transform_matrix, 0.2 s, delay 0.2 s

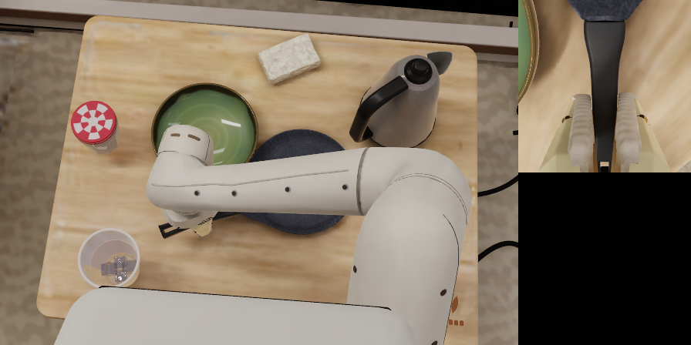R 436 106 47, -1 0 -100, -88 -47 1, 26. Camera 147 -27 1333, 29 2 -96, 7 -100 0
matrix: 0.471 -0.882 -0.007 0.436 -0.882 -0.471 -0.004 0.106 0.000 0.008 -1.000 0.047; gripper: 0.026

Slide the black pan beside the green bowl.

matrix: 0.482 -0.876 -0.006 0.436 -0.876 -0.482 -0.004 0.106 0.001 0.008 -1.000 0.048; gripper: 0.065
